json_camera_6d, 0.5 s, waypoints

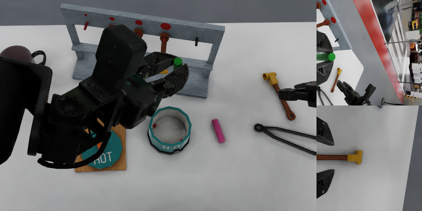R 358 -42 924, -25 -9 96, 94 -24 22, 49. L 34 -70 588, 60 -40 69, 73 63 -26, 15. Camera 865, 3 -41 -91
{"right": {"position": [0.358, -0.042, 0.924], "rotation": [-0.216, -0.966, -0.145, 0.944, -0.244, 0.222], "gripper": 0.049}, "left": {"position": [0.034, -0.070, 0.588], "rotation": [0.332, -0.663, -0.671, 0.731, 0.630, -0.261], "gripper": 0.015}}

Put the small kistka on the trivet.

{"right": {"position": [0.348, -0.044, 0.966], "rotation": [-0.215, -0.966, -0.144, 0.944, -0.243, 0.222], "gripper": 0.049}, "left": {"position": [0.034, -0.071, 0.587], "rotation": [0.332, -0.663, -0.671, 0.731, 0.630, -0.261], "gripper": 0.000}}
